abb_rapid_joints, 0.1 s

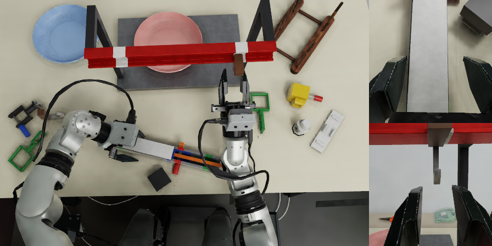R joints -33 -13 12 7 13 -13 -17, 421 -115 228, 88 6 46, 6 -100 0, 30. L joints -67 51 -68 39 -36 -12 -75, 302 100 35, -16 -68 -72, -98 20 3, 58. Camera 136 -21 830, 28 1 -96, 2 -100 0
T_ROB_R: MoveAbsJ [-33.0,-13.5,11.8,7.4,13.4,-13.2,-17.3], vmax, fine, tool0;
T_ROB_R: g_MoveTo 29.7;
T_ROB_L: MoveAbsJ [-66.6,50.5,-68.3,39.0,-35.9,-12.4,-75.4], vmax, fine, tool0;
T_ROB_L: g_MoveTo 58.1;

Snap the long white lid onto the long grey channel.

T_ROB_R: g_MoveTo 31.0;
T_ROB_L: MoveAbsJ [-67.2,50.4,-68.0,38.8,-36.4,-12.3,-75.5], vmax, fine, tool0;
T_ROB_L: g_MoveTo 59.0;
